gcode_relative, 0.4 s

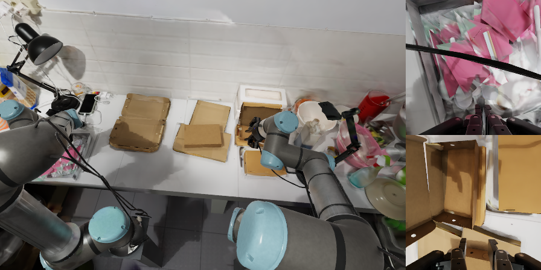R 438 -183 173, 41 24 -88, -91 5 -41, 34. L 388 699 110, 27 2 -96, 11 99 5, 6. Camera -165 -1 1015, 57 2 -82, 7 -100 2

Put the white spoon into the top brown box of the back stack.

T1 G91 G1 X0.0 Y0.0 Z0.0 A0.0 B0.0 C0.0 S34.4
T2 G91 G1 X74.6 Y-94.1 Z4.0 A2.6 B-0.9 C-12.2 S0.0
